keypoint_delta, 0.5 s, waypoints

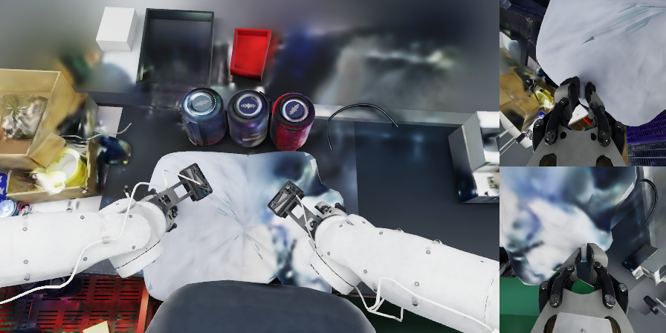R 161 738 165, 4 90 44, 63 -36 69, 9. L -182 735 189, 2 90 43, 52 36 -77, 10. Camera 912, 0 93 36, 100 0 0

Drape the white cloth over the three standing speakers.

R498402502504494512492500499 L501402504499495511509502496
